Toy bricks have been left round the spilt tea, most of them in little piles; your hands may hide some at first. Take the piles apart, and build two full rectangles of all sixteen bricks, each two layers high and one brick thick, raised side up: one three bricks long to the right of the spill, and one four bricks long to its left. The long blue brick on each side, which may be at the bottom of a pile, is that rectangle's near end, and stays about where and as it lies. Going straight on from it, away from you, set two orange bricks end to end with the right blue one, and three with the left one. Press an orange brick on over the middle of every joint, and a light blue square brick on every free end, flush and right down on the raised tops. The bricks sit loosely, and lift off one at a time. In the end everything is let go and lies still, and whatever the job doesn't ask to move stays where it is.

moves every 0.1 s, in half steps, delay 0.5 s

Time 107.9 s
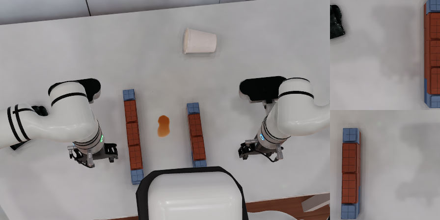C569 R554758320500600500599500514046e606666313 L464749314500600500599500514046e415667297

done
